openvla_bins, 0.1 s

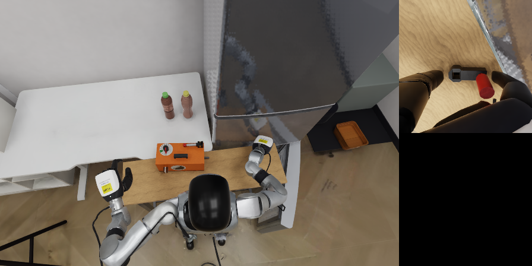R 314 108 1179, -1 45 89, 40 -82 42, 73, tips -18 81 195, -21 168 201, -18 101 111, -37 101 107, -57 105 101. L -332 142 944, 20 -51 84, -50 -78 -36, 35, tips 10 96 192, 12 147 196, 12 102 112, 31 108 109, 50 113 101. Camera 1120, -1 -46 -89

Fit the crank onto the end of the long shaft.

129 128 128 128 128 128 199 128 128 128 128 128 128 128 128 128 128 128 128 128 128 128 128 128 128 128 128 128 104 128 128 128 128 128 128 128 128 128 128 128 128 128 128 128
